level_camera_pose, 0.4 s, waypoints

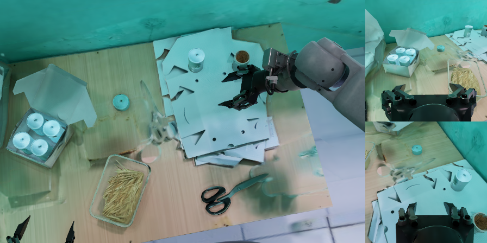R 101 1039 411, -58 80 12, 17 -1 98, 62. L -289 1003 95, 9 57 81, 99 2 -12, 97. Camera 1128, 0 95 31, 100 0 0
R525760353442580512517499598062 L428751274509557581599502488097

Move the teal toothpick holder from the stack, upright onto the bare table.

R519755375440576525537499593068
